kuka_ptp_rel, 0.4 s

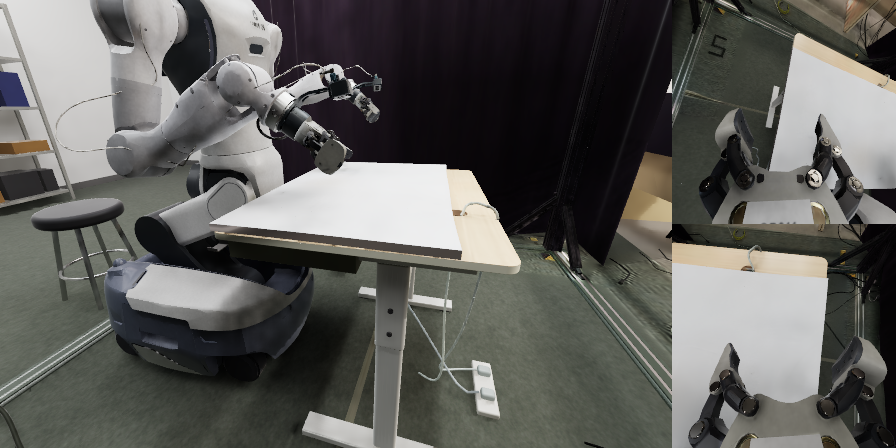R joints -100 -77 93 -127 -77 -4 65, 453 -238 122, 80 12 -58, 16 -99 2, 126. L joints 117 -61 -136 -115 25 -3 -66, 363 514 189, 78 -5 -63, 20 -92 33, 91. Camera 614 -804 222, -30 88 -36, 95 31 -2

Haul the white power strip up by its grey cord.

L: PTP_REL {A1 1.29, A2 -2.62, A3 -2.90, A4 4.48, A5 -1.95, A6 0.13, A7 0.01}
L: GRIP(90.2)
